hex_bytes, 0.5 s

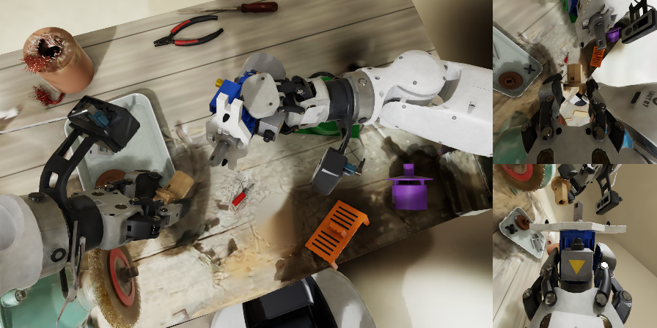R 15 444 166, -97 -8 -21, 3 -97 22, 65. L -82 445 50, 57 76 30, 80 -45 -38, 44. Camera 703, 4 98 21, 100 -4 0

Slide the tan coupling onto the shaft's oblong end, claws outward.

800800800800800800CCD89F9D17777DB7A463CFFF
